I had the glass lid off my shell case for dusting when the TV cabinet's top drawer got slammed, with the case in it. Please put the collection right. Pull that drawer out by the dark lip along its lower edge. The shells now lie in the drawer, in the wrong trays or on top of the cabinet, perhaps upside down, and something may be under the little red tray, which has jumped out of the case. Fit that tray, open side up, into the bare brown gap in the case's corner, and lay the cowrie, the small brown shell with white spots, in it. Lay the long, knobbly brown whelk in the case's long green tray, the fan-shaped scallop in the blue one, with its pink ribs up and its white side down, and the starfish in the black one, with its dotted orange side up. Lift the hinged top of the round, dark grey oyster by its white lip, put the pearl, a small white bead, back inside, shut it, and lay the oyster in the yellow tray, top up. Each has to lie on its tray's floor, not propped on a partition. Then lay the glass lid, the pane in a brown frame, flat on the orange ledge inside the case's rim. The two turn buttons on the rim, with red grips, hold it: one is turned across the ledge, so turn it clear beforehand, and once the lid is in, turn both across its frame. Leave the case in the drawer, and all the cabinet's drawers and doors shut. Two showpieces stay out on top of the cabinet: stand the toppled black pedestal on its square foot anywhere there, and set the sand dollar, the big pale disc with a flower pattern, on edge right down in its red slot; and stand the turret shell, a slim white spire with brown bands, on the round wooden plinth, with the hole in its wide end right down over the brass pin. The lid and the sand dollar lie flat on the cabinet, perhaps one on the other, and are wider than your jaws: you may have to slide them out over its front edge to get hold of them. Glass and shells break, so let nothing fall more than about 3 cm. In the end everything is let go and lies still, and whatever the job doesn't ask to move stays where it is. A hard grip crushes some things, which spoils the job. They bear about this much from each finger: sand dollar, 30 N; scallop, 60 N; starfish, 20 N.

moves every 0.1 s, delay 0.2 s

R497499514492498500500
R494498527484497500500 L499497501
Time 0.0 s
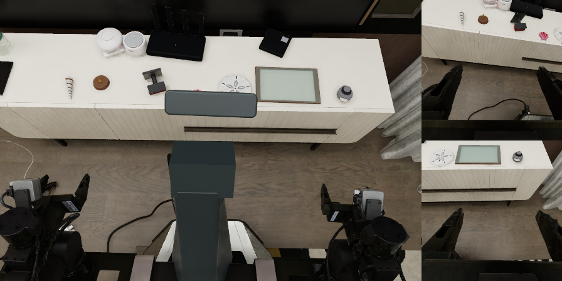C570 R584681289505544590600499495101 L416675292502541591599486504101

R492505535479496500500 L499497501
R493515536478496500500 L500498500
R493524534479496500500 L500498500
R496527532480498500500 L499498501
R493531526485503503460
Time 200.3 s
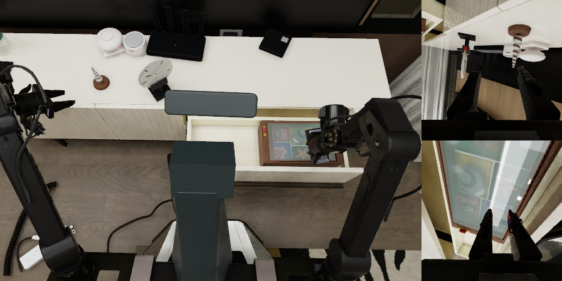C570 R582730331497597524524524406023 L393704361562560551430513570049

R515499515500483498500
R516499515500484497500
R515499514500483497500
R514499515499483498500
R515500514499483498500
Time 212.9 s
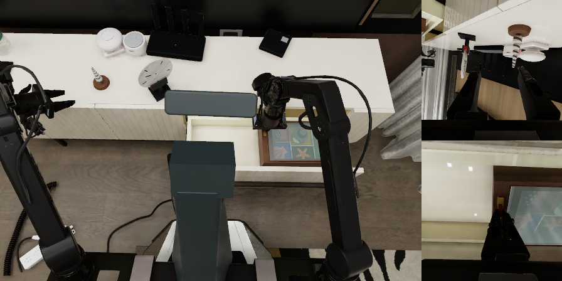C570 R548738348501600500599499514005 L393704361562560551430513570049

R499501501500459500500
R498501500501459500500
R498501500501459500500
R498501500500459501500
R497501499500459501500
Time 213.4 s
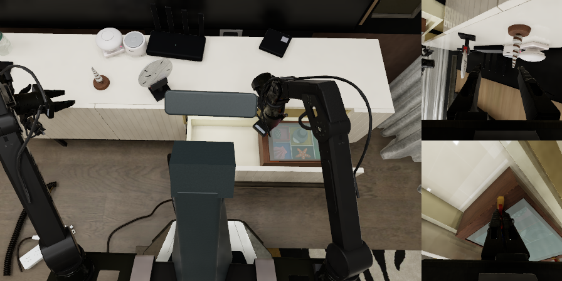C570 R549738348501600500561499579005 L393704361562560551430513570049

R497501499500460501500
R497501499500460501500
R497501498500477500514
R497501498500494500514
R498501497499499500508
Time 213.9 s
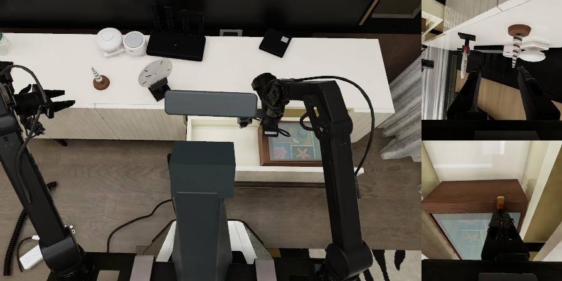C570 R548738349501600501499499600013 L393704361562560551430513570049

R500500497
hold
hold
hold
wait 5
R500486499
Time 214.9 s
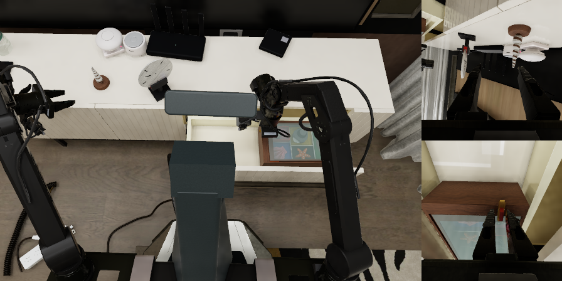C570 R548738348501600499498501600018 L393704361562560551430513570049

R499472497
R496466489503500501500
R494467481505500501500
R493473474505500501500
R491477472505500501500
R491480470506500501500
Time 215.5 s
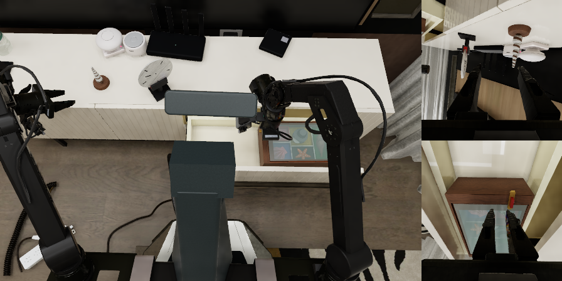C570 R546728340501600501499499600018 L393704361562560551430513570049

R491483468506499501500
R491487466505499501500
R490490466505500501500
R490493466506500501500
R490496466506499501500
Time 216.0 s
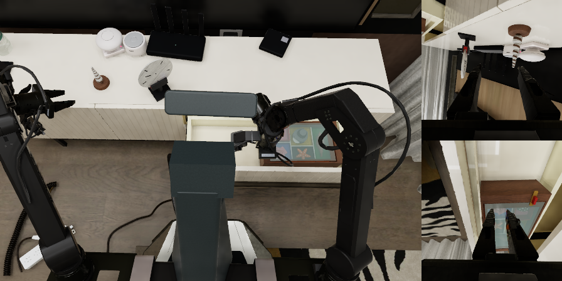C570 R541722323502599510500490599018 L393704361562560551430513570049

R490500465505499501500
R490503465504499501500
R490509466504498501500
R491514467504498500500
R494524478503499500500
